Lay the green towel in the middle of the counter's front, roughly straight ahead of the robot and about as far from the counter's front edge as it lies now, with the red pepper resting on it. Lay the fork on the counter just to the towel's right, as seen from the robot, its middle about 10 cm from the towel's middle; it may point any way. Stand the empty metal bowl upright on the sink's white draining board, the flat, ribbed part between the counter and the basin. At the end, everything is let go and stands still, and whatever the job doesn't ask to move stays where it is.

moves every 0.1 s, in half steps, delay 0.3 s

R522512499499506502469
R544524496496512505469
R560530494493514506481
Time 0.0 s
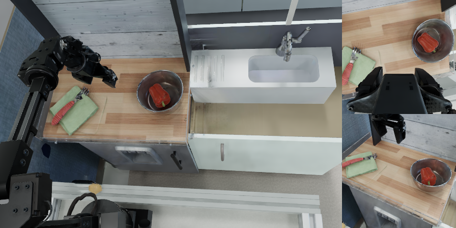C565 R439639332510599512404506526056

R564532494492516507500
R564536494492518507500
R565538492492518507500
R565538492493518506500
R565538492495518506500
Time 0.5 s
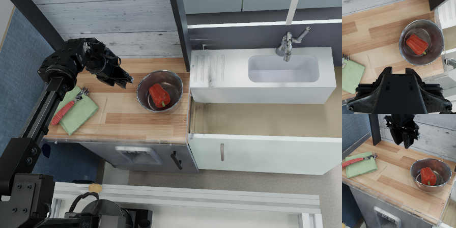C565 R450643332509599511406505533025

R563538491494518508500
R563538491492518507500
R542524495495512506500
R536522494495512506500
R537520497498510505500
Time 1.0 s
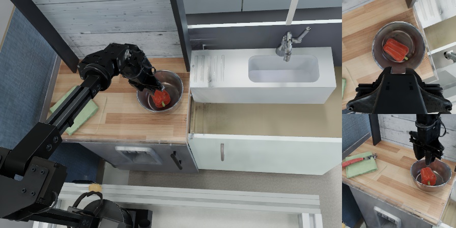C565 R464651331507600505410504544025

R539522496498510505500
R529518498498508505500
R521518498498508504500
R516518498498506504500
R516518498498506504500
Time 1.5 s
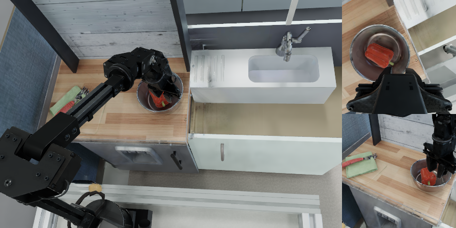C565 R472656329504600501414503550025

R515516500500506504500
R515516500500506504500
R513516499498506504500
R514516498498506504500
R511512500
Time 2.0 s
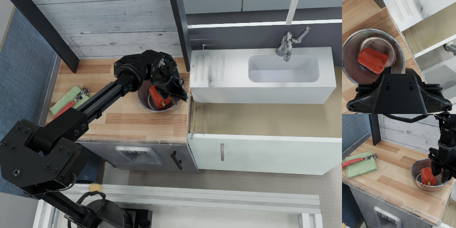C565 R475659329503600500415503553025

R508506501
R504504500
R504504500
R504504500
R504504500
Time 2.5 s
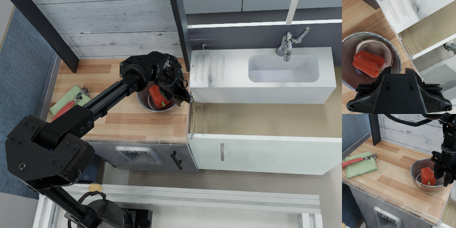C565 R477661329502600499416503555025

R504504500
hold
hold
hold
hold
R502518505
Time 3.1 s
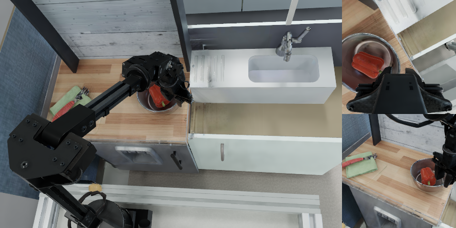C565 R477662329501600499417502556025

R503536508
R500538504
R498530499
R498514499499500502475
R498506499499500502475
R499502497498500499489
R498502495498500499493
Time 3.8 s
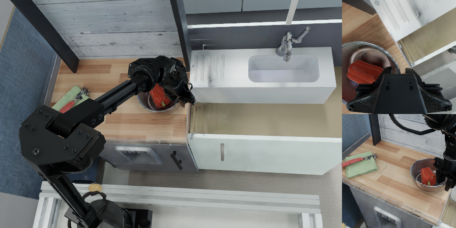C565 R479667331502600500417501556018

R499502497498500499493
R498502499498500499493
R498482499
R498464499
R500454500
R500450500
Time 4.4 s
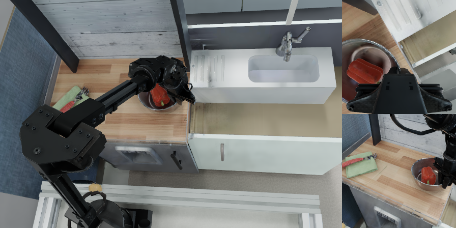C565 R478667331501600501417500556008

R501466503
R503480503
R502490501
R500492500
R500492500
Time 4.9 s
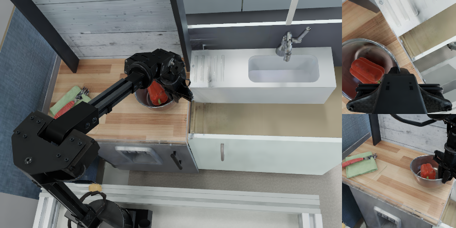C565 R478662330499600499417500556007

R502490501
R500494500
R499496502
hold
hold
R522486499500502500494
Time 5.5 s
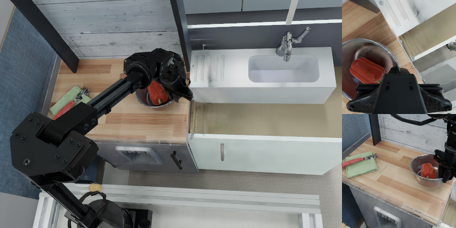C565 R478661330500600499417500556007

R546472496
R564476494503504499494
R573490489500508500494
R575500490499508502494
R572506491497506501494
R571508503497506501494
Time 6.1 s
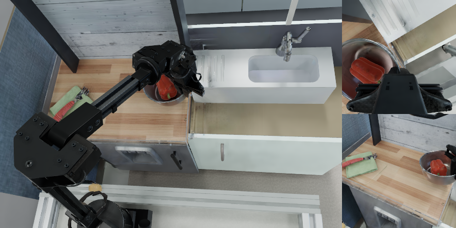C565 R486655330501600501418500557007

R568508515498506504494
R560510527
R554512535499504502494
R540514547499504502494
R528518545
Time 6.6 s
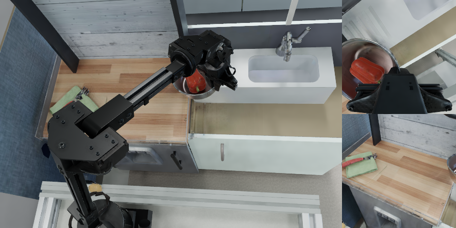C565 R503653333502600501420501560007

R517518534497504501494
R508528521
R502534514
R499534513
R497526512
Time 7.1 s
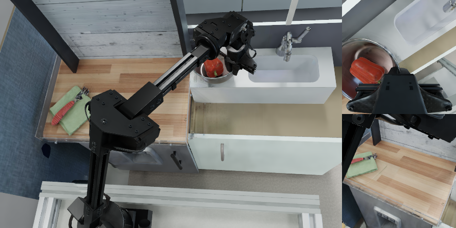C565 R512655342501600501423501563007

R496524509
R495524506
R494522504
R494520504
R497516501499500502519
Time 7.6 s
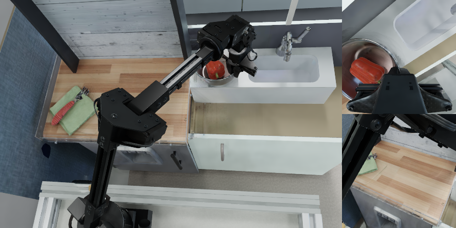C565 R513660343501600500423501564007

R501512498499500502519
R501512498499500502514
R498510499
R498510499
R498510499
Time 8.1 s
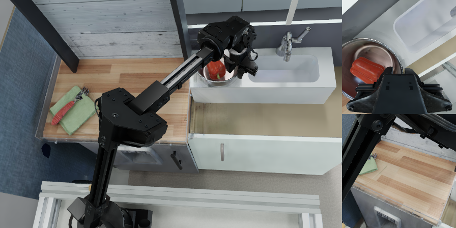C565 R514660344502600501423501564024

R498512499
R497510501
R500508500
R498508499
R498506499
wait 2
R500488500
R500472500
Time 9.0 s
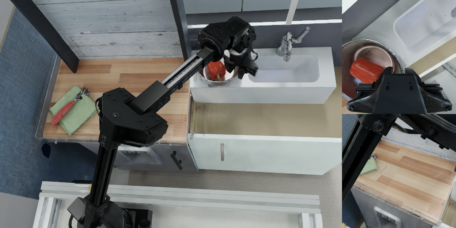C565 R514661344502600501423501564024

R500462500
R500456500
R477460498503500499515
R456462495503500499515
R441470491501500498509
R430486495
R424490494
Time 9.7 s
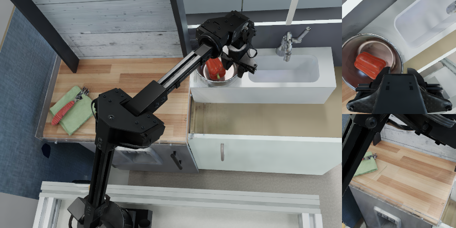C565 R512655342500600499423501564034

R427490491
R427490491
R427492491
R428492494
R427494498
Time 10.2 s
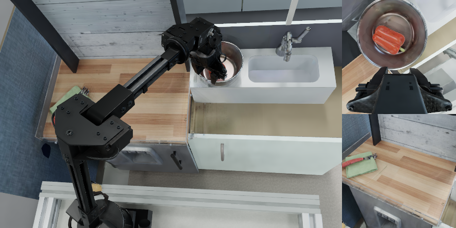C565 R495654339500600499424501565039

R426496499
R426498499
R428500500503498499500
R428500498
R427500498
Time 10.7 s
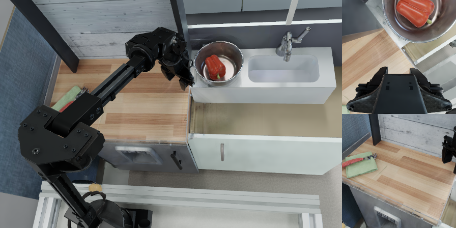C565 R476655337499600499424500565039

R427502498
R427502498
R427502498
R427502498
R427504496
